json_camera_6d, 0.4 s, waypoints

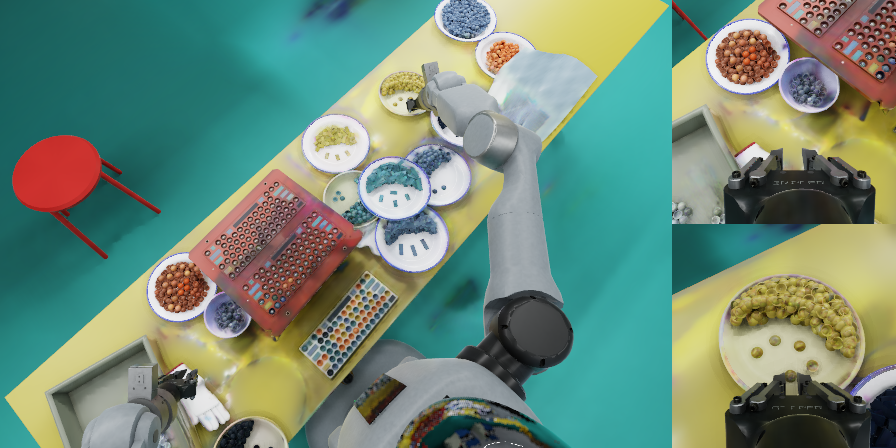R 248 -382 1351, -11 -12 99, 97 -22 8, 14. L -323 327 908, -1 1 100, 100 -3 1, 23. Camera 1148, 0 -35 -94
{"right": {"position": [0.248, -0.382, 1.351], "rotation": [-0.211, -0.967, -0.146, 0.971, -0.224, 0.084], "gripper": 0.014}, "left": {"position": [-0.323, 0.327, 0.908], "rotation": [-0.031, -0.999, 0.007, 0.999, -0.031, 0.015], "gripper": 0.023}}

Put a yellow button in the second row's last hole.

{"right": {"position": [0.240, -0.395, 1.276], "rotation": [-0.218, -0.964, -0.152, 0.969, -0.232, 0.085], "gripper": 0.000}, "left": {"position": [-0.324, 0.327, 0.908], "rotation": [-0.032, -0.999, 0.006, 0.999, -0.032, 0.014], "gripper": 0.025}}
